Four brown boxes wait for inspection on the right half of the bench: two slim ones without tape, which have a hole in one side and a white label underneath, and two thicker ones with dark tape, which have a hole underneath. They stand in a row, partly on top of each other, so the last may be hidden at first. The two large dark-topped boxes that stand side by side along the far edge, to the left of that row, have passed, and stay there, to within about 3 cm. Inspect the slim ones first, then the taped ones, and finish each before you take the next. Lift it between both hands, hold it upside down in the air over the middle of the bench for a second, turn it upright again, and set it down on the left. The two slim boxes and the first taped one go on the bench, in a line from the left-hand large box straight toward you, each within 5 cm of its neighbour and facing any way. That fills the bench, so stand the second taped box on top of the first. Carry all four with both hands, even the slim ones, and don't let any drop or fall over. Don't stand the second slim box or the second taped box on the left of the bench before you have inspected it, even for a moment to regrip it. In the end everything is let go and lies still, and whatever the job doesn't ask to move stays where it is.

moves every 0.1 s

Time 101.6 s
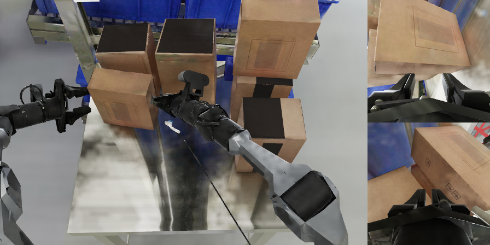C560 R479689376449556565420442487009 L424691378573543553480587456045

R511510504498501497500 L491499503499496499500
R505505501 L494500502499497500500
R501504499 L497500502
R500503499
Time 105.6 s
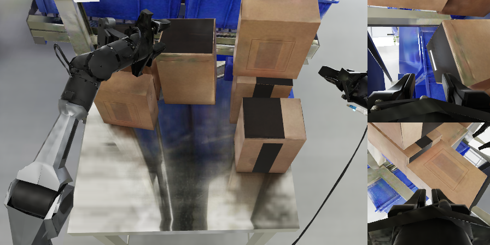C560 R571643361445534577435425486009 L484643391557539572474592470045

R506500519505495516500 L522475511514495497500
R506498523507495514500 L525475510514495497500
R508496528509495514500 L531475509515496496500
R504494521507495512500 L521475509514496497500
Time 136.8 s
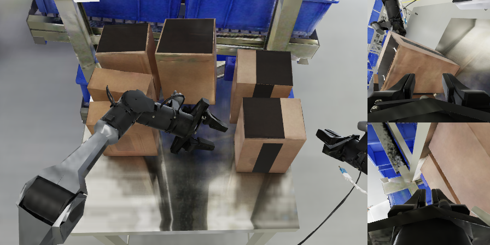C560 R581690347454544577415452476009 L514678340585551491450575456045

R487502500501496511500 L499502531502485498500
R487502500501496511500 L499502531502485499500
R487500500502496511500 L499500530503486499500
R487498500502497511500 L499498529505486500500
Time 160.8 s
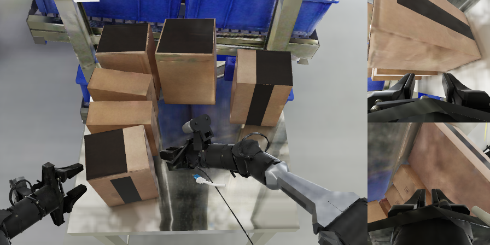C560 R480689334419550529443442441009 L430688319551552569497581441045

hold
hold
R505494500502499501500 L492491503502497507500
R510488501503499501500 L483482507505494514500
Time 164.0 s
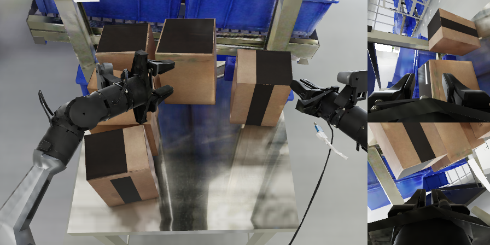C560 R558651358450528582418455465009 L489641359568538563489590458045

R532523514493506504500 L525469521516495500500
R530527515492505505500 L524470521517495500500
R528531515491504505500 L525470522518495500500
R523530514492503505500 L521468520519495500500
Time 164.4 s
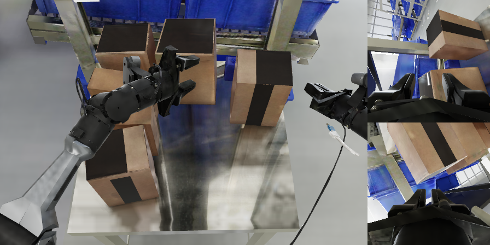C560 R567658361454533582417452473009 L500645364568538563485591461045

R520532515491503505500 L520471520516494497500
R517534515491502506500 L519473520514493495500
R513531513492501506500 L515471518513493493500
R509529511492500506500 L509474516511492492500
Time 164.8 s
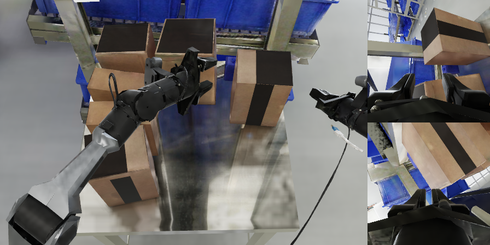C560 R573668364455540580418446480009 L510653369566541563483590459045

R506526511493499506500 L504476514510491490500
R504525511494499506500 L502478514508491489500
R504526510494499507500 L502479514507491489500
R501525510494499507500 L500484512507493493500
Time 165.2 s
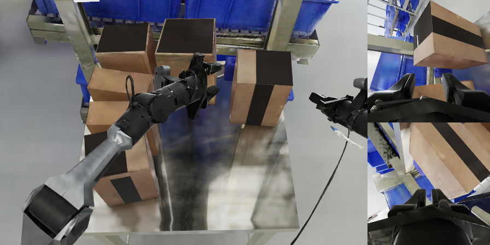C560 R576678367453545576420442485009 L514664373564544562491585449045

R499522511495498507500 L498486510507495497500
R498520511496498507500 L497486510508496500500
R496520511496498508500 L496486510508497502500
R496517509497498508500 L496484508507497499500
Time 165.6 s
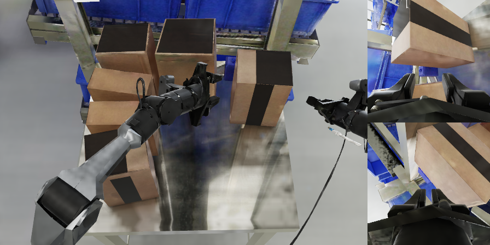C560 R577685369451547573422438488009 L515675375561552559489580441045

R495512508498498507500 L496478508507496497500
R494507507499498506500 L496472508508496495500
R495502505500498505500 L496464508510496494500
R494501505501498505500 L495462508512496495500
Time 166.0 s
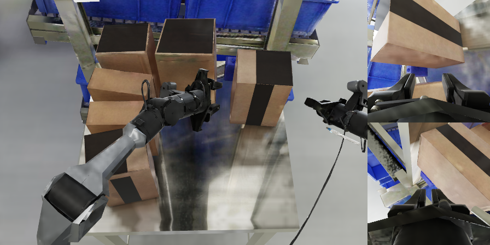C560 R577690371449548571424436490009 L516684374560558555489574434045

R493501504500498505500 L495461508512496495500
R493501504500498505500 L495462508511496495500
R493500504500498505500 L495463509511496495500
R493500503500498505500 L496464508511497495500
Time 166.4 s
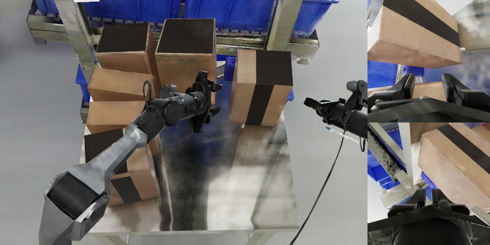C560 R577691371449548571425435490009 L516687374560560553490572431045

R492500503500498505500 L495463508511497495500
R492501502500498505500 L495463509512497495500
R492500502500498505500 L494462509513497496500
R492499502501498504500 L493459509514497497500
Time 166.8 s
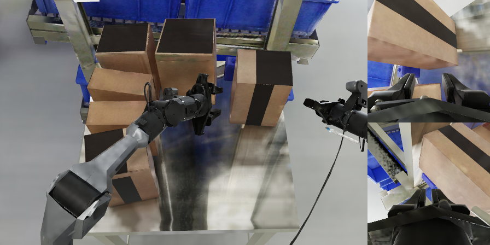C560 R577692372448549570425434490009 L516689374561560552492569428045

R492498502501498504500 L493456510514497497500
R493497502501498504500 L493454510515497497500
R493497502501498504500 L493453510515497497500
R493497502501498504500 L493453510515497497500
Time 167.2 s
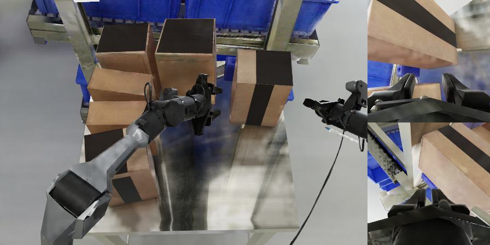C560 R577692372447548570426434490009 L516689374560560552491570429045

R494497501501499504500 L494456510514497497500
R496497501 L496463508511497496500
R497498500 L497476506507498497500
L499488504504498498500
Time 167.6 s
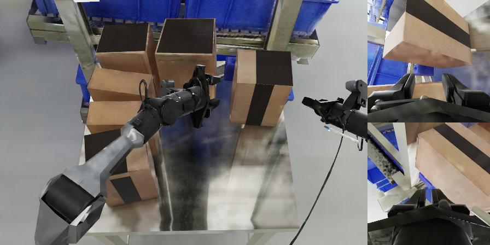C560 R576691372446546570428432489009 L515680376561553559495577436045

L500496502
hold
hold
hold
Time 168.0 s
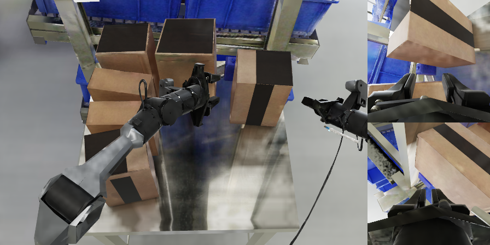C560 R576691372446546570428432489009 L515679377560552561496578437045

hold
R494501500 L504507496497504502500
R488500501 L508513492495507503500
R484500502 L511519488493510505500
R485500502 L513523487492511505500
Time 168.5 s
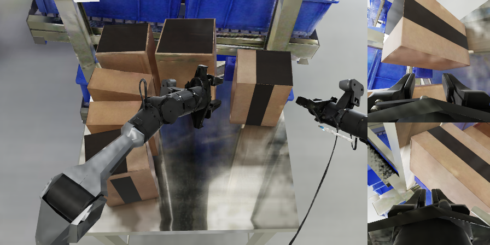C560 R572691373444545569429431487009 L516680375562554556492576436045

R487499503 L514526486491511505500
R488499503 L514526486491512505500
R488499502 L515519489494509505500
R488499501 L516513492497506505500
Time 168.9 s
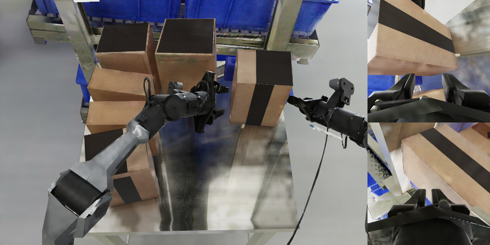C560 R565691373444545569429431488009 L520686372564562546481571432045

R485495499500500501500 L516511491498504503500
R481491497501498502500 L519513486497504502500
R480489495501497502500 L518516483496504501500
R478487494501496503500 L518517481495505501500
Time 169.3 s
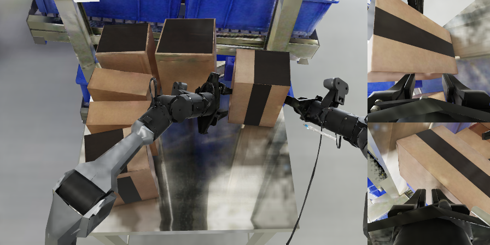C560 R562691374444545569429430488009 L522687371564562546479571433045

R480480493501494502500 L517506481495505501500
R480472492501493500500 L517495479495506502500
R482473487502490500500 L517495474496503501500
R483478483502487501500 L517497470498500501500
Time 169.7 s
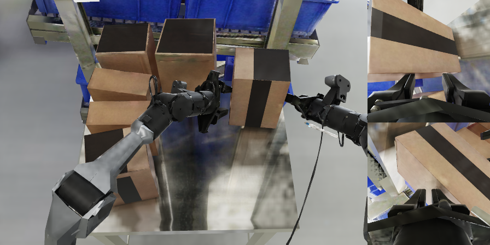C560 R562687372443546568429431487009 L522684371563563547481570431045

R484484481502486502500 L518501466499498500500
R486487481502486502500 L519504465499498500500
R486496480501486502500 L519508466500498500500
R486503480500486502500 L519512468500498500500
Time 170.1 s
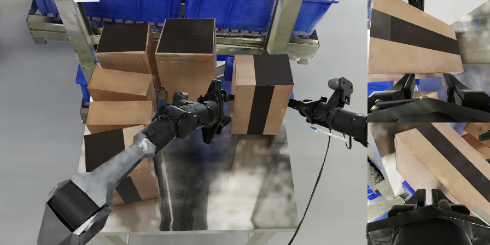C560 R563687368437546563431430482009 L523684364559562551486570430045

R485506480500486502500 L519514469501498500500
R485509479499486503500 L519514469501498500500
R487508484499489503500 L516514476
R489507490500493504500 L513513484500501501500
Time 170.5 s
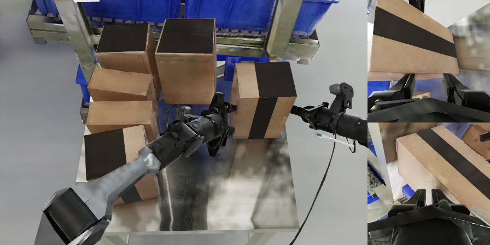C560 R564689365434546559432431477009 L524686358556561555491571430045

R491505494500495503500 L509509491500502501500
R494505496499497502500 L507506494499502500500
R500507498498498500500 L504504496500501500500
R505508500498500499500 L501502498
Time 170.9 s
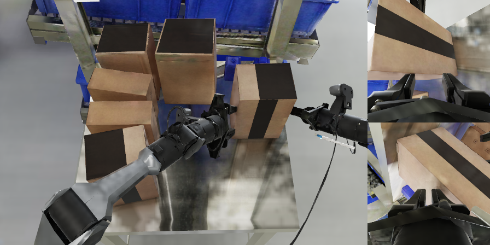C560 R564690365433545559432431475009 L525687357556561555493570429045

R506508501 L500502498
R509507500 L497503499
R510506499 L494503499
R510504499 L493503500
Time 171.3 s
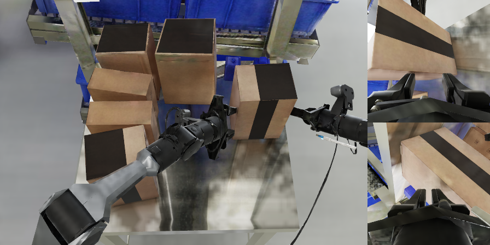C560 R566692365432546558432430476009 L524687356557561555492570429045

R511502500 L492504500
R511502500 L491505501
R511501500 L490506501500500502500
R510502500 L492506501
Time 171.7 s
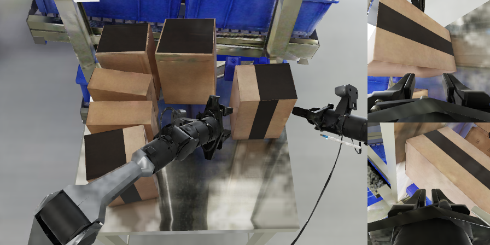C560 R568692365432546558432431476009 L521687356557561555492571430045

R507502500 L495506501
R505502499 L497506501
R503501499 L498506501
R503501499 L498506501
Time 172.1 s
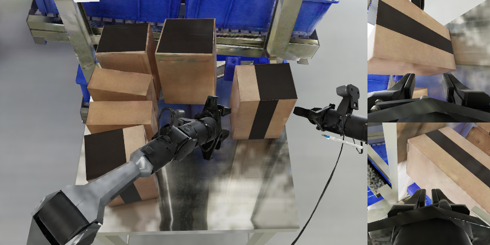C560 R569692365432546558432431476009 L521687356557561555492571430045

R503501499 L499505501
R503501499 L500504501
R503501500 L500503501
R502501500 L500503500
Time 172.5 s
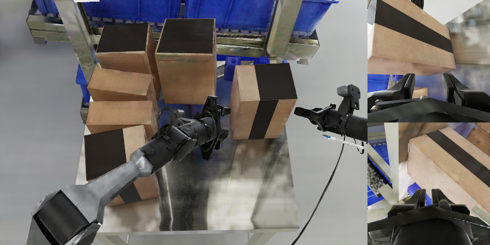C560 R570692365432546558432431475009 L520687356557561555491571430045

L500503500
L500503500
L500502500
L500502500
L500502500
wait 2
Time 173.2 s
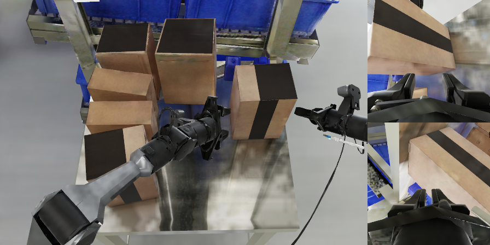C560 R570693365432546557432431476009 L520687356557562555491571430045

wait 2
R498497506506499500500 L500500509501504500500
R495495513511499501500 L500500518503508500500
R493492518516499502500 L500498525505512501500
R492489520518499503500 L501495526506514500500
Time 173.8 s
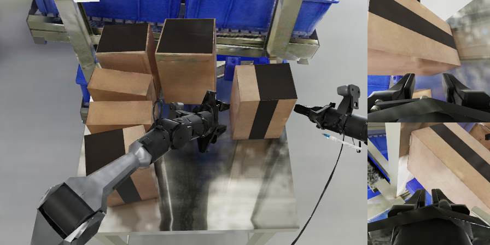C560 R570693369432540561433433469009 L520689362561561551485572433045

R490488520519498504500 L502493524505515500500
R489487520519498504500 L503493522505515500500
R487488514514499502500 L509493512504511501500
R485489507509500500500 L516493501503508502500
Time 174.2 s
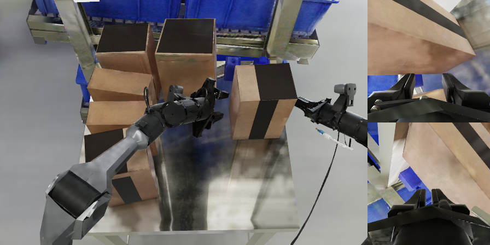C560 R567691374431528566434437458009 L520690371566558548476576440045

R479486499506498500500 L520496491500506501500
R476485494504496501500 L522499483498505500500
R476483492504495502500 L520501479497505499500
R475482491504494503500 L520503477496505499500
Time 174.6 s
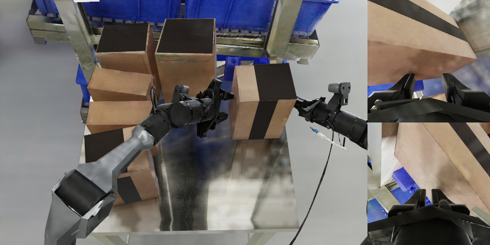C560 R564690374430527566435438456009 L523691371566559547473576441045

R477478491504495503500 L519494477496506499500
R479475492503495504500 L518486476496506498500
R478469490502495504500 L517477475497507497500
R478465488501494505500 L516468474498507495500
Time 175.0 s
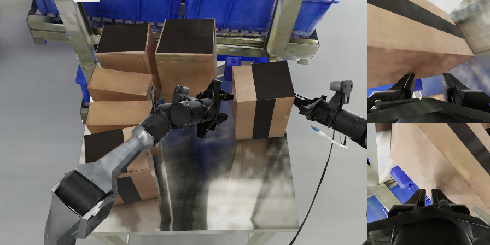C560 R564686374431526568435437458009 L523690370566560546474575439045

R477460487501494505500 L514458474499506494500
R476457485501494504500 L512449474499505492500
R473453484501494505500 L509444473499505491500
R471450484501494506500 L506441473499505491500
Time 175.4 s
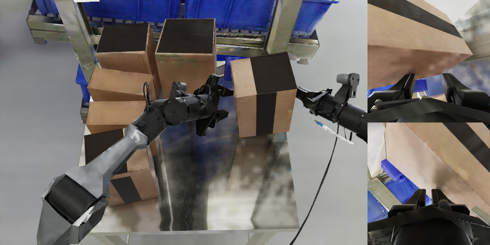C560 R562675372431524568437434460009 L521680367569557545477576439045

R468448484500494507500 L504439471498505489500
R467448483500493508500 L504438469496505488500
R464447483500493509500 L500439468496505488500
R462447482500493509500 L498441467496506489500
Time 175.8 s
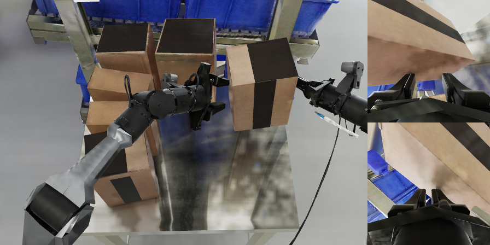C560 R557661370429520568442429460009 L517665364573551545484577438045

R459447481499492510500 L494442467497507489500
R457447481499491510500 L492444466497508490500
R456447481499491510500 L491445465497509489500
R456447481499490510500 L491447465498510490500
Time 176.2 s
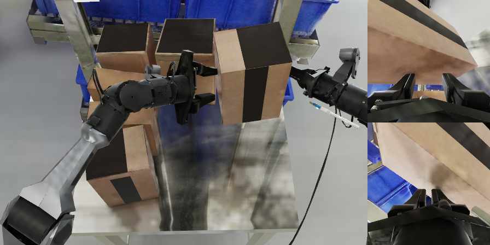C560 R548646367425514565451423460009 L509649360577546544490577437045

R457447481499490511500 L491448465498510489500
R457446481499490512500 L491450465498511489500
R457446481499490513500 L491452465498511488500
R458445481499490513500 L492453466498511488500
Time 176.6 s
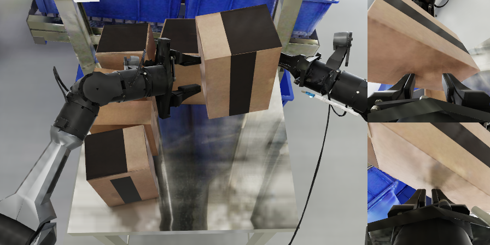C560 R538632364420508559462417460009 L500635356582538543496579438045

R459447483499490514500 L493454467498511488500
R461448485498490515500 L494455468498511488500
R462451486497490515500 L495457469499510487500
R463454487496490514500 L497457471500509487500
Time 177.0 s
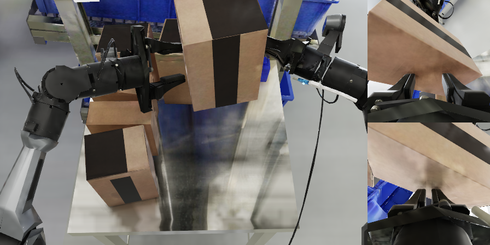C560 R529618361415499552476412460009 L492621352585528544504580440045

R466458489496492513500 L499458473501509486500
R469460491496493512500 L500459474502508486500
R473464493497495511500 L501461477503508485500
R475467495497497510500 L502461481504507484500
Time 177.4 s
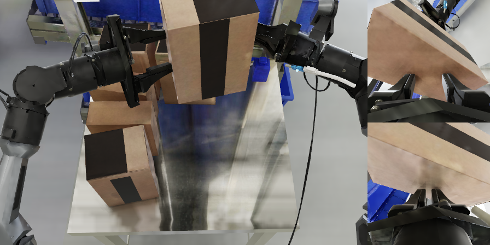C560 R523609359412494547486408462009 L487610350587518546512582444045

R480475497498498508500 L505469484503507486500
R483482498499499506500 L507476486501506487500
R485487499499499505500 L508481489500506488500
R486489499500499504500 L507483492499505489500
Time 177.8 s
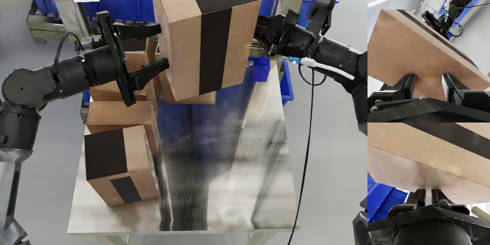C560 R520604360412490547492407465009 L486604347589509545517584449045

R486489498500499504500 L506483494499505489500
R487489496501499503500 L506486495499505490500
R488490495502499503500 L507488496498505491500
R488490495502499503500 L507491497497504492500
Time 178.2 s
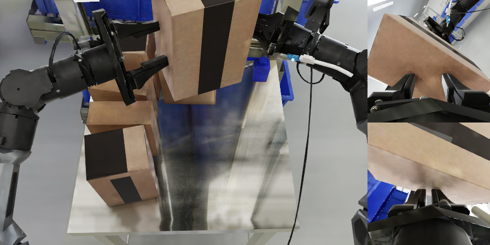C560 R520604361412490547493406467009 L486601346589505545520585451045

R488491495502499502500 L507492497497504492500
R489491495502499502500 L507493497497504492500
R489490495502499502500 L508493497497505493500
R490492494502499502500 L507494498497504494500
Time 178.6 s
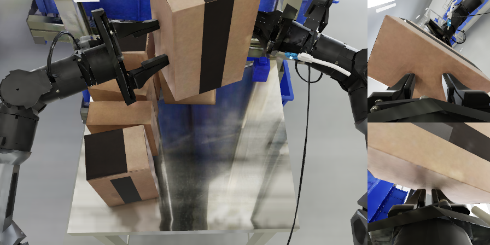C560 R519603362413489548494406466009 L486600345590502544522584450045

R491494493502498501500 L506496499498503495500
R492497493502497500500 L505498500498503497500
R493499492502497499500 L504500501
R493500491502497499500 L503502502
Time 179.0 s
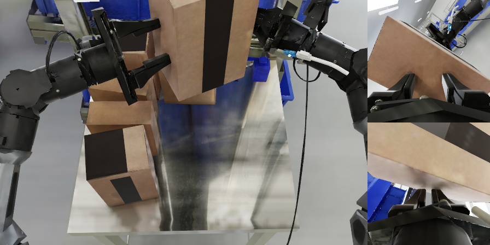C560 R519601362414487549495406466009 L487599345591500542524583449045

R493501492502497498500 L503502502
R493501491501496498500 L503502502
R493502491501496498500 L503502502
R493501491501496498500 L503502502
R493502491501496498500 L503502502
R493502491501496498500 L503502502
R493502491501496498500 L503502502
R493502491501496498500 L503502502
R493502491501496498500 L503502502517500508500
R493502491501496498500 L503502502535500517500
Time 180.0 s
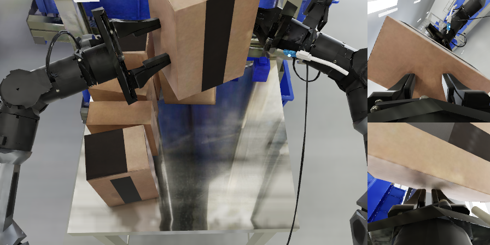C560 R519601362414486549495406466009 L487599345591500542520588457045

R493502491501496498500 L503502502549499524500
R493502491501496498500 L503502502553499526500
R493502491501496498500 L503502502555499527500
R493502491501496498500 L503502501555500527500
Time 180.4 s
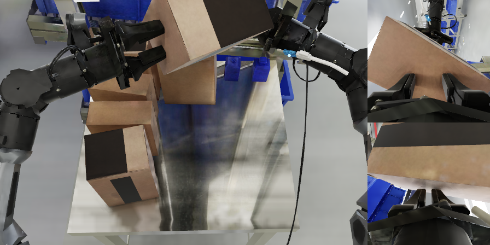C560 R519601362414486549495406466009 L487599345590501543493599514045

R493502491501497498500 L503502500555500527500
R493502491501496498500 L504502499556500528500
R494502492501496498500 L504502498556500528500
R494501492501497498500 L505503498556501528500
